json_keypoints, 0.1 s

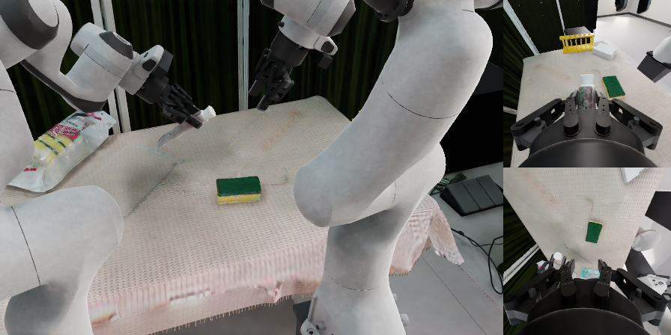R 436 -223 262, 12 46 -88, -99 3 -13, 50. L 581 -107 150, -26 -73 -64, -94 34 -1, 36. Camera -592 142 836, 78 -26 -57, -32 -95 1
{"right": {"points": [421.2, -277.8, 367.7, 470.6, -223.6, 266.5, 401.5, -221.7, 257.8]}, "left": {"points": [611.3, -20.0, 227.0, 554.4, -97.5, 150.0, 606.7, -116.6, 150.7]}}

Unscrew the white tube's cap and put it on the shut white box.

{"right": {"points": [449.9, -283.8, 346.0, 504.1, -216.0, 256.0, 435.1, -212.7, 244.3]}, "left": {"points": [596.1, -0.5, 229.7, 555.2, -90.9, 161.3, 574.5, -97.2, 161.2]}}
